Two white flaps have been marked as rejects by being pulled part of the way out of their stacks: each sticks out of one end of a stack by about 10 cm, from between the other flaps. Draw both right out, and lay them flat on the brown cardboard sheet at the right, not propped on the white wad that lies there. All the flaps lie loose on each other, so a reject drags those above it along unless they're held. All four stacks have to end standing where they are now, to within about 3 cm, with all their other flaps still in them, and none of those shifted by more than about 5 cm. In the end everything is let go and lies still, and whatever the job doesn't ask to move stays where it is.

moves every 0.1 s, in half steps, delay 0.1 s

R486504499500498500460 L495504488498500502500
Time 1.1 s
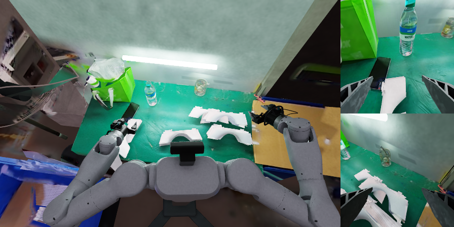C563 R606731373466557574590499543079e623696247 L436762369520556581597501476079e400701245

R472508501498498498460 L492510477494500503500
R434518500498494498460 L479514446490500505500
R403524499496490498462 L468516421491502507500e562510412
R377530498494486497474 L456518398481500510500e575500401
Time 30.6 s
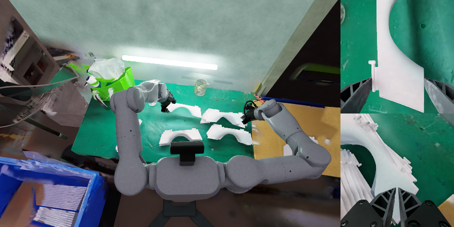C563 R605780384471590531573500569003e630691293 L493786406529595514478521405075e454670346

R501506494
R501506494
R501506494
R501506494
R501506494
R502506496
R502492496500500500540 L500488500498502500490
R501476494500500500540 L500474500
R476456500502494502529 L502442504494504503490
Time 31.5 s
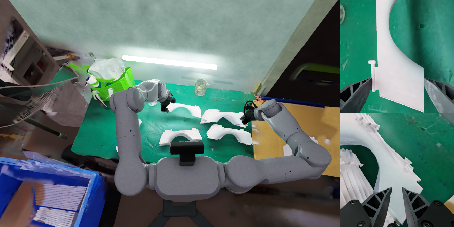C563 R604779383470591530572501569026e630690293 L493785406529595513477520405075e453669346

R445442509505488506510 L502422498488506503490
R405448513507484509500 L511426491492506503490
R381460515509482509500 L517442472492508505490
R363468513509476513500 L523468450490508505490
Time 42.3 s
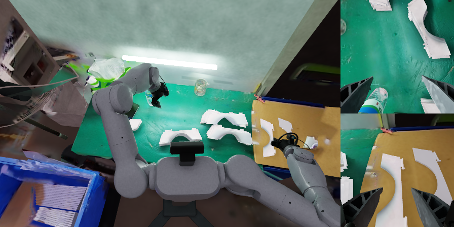C563 R650774347510572568598502483045e621683243 L483753394525597498469506405078e446648334

hold
hold
hold
hold
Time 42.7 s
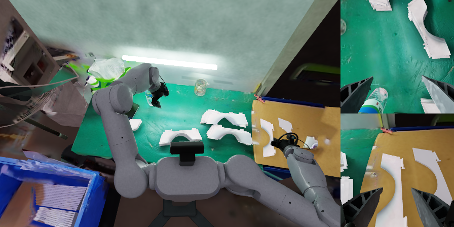C563 R650774347510572568598502483045e621683243 L483753394525597498469506405078e446648334

hold
hold
hold
hold
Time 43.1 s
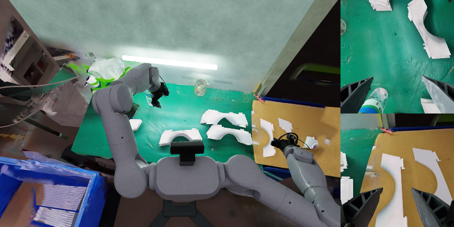C563 R650774347510572568598502483045e621683243 L483753394525597498469506405078e446648334

done
